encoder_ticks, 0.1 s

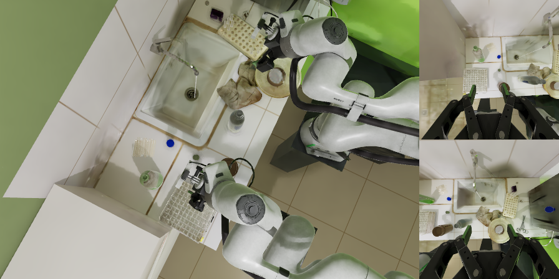R joints -4 -62 -6 -160 -3 126 -6, 350 -305 398, 47 -1 -88, 1 -100 2, 91. L joints -5 -62 -8 -160 -4 125 -7, 345 173 393, 45 -2 -89, 0 -100 3, 69. Camera 283 209 1526, 8 -15 -99, -90 -45 0
2003,1343,1979,223,2017,3483,1978,91,1988,1345,1957,225,1998,3475,1964,69

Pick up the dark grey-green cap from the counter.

2003,1343,1979,223,2017,3483,1978,91,2005,1479,1923,242,1942,3507,1852,56
